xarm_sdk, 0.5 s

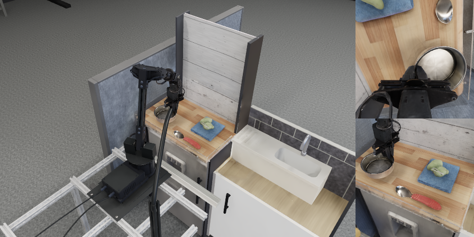R 313 116 53, 0 1 -100, -97 23 0, 6. Camera -513 -596 902, 59 49 -64, 64 -77 0
arm.set_servo_cartesian([313.2, 115.8, 52.9, -180.0, 0.7, -103.2])
arm.set_gripper_position(91)

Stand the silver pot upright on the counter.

arm.set_servo_cartesian([342.2, 120.3, 53.9, -179.2, 0.3, -66.1])
arm.set_gripper_position(0)
